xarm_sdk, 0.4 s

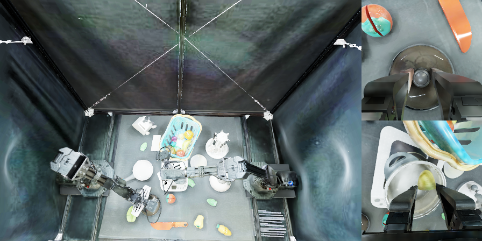R 31 4 88, 29 -27 -92, 32 -88 36, 33. L -139 147 29, -19 -44 -88, -92 39 1, 24. Camera -211 11 1255, 43 -2 -90, 1 -100 2
right.set_servo_cartesian([31.3, 4.0, 87.7, 158.8, -9.7, 23.9])
right.set_gripper_position(430)
left.set_servo_cartesian([-139.5, 147.5, 29.1, 179.5, -28.5, -112.7])
left.set_gripper_position(320)

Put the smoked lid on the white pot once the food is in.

right.set_servo_cartesian([34.6, 2.1, 73.9, 158.6, -9.4, 23.2])
right.set_gripper_position(345)
left.set_servo_cartesian([-139.5, 147.4, 29.1, 179.6, -28.6, -112.9])
left.set_gripper_position(249)
